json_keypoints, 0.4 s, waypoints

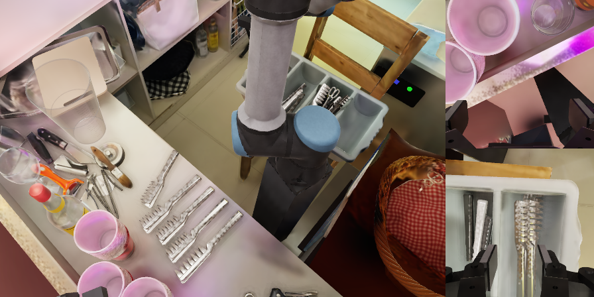R 325 -744 43, -18 8 -98, 98 4 -17, 34. L 65 160 318, -1 1 -100, -86 50 1, 85. Camera -89 10 960, 28 -36 -89, -79 -62 0
{"right": {"points": [346.0, -753.4, 160.9, 298.4, -745.4, 47.8, 351.1, -743.1, 38.5]}, "left": {"points": [66.0, 159.2, 438.4, 20.0, 186.4, 318.9, 110.6, 133.5, 318.0]}}

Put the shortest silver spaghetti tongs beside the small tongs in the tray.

{"right": {"points": [327.7, -569.3, 235.4, 289.1, -568.7, 118.7, 342.1, -561.6, 113.5]}, "left": {"points": [66.0, 159.2, 438.4, 20.0, 186.5, 318.8, 110.6, 133.5, 317.9]}}
